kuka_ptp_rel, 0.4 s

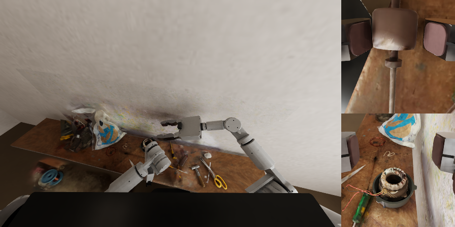R joints 122 -87 57 84 69 -61 129, 517 72 304, 17 91 -38, 98 -19 0, 101. L joints -86 -111 146 -89 21 114 -155, 297 180 14, -5 19 -98, 98 20 -1, 46. Torso joints 233. Base. Camera 62 1 960, 69 0 -73, 0 -100 0

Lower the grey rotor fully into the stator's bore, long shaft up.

R: GRIP(100.9)
L: PTP_REL {A1 0.00, A2 0.12, A3 0.01, A4 -0.12, A5 0.03, A6 -0.21, A7 0.02}
L: GRIP(43.1)
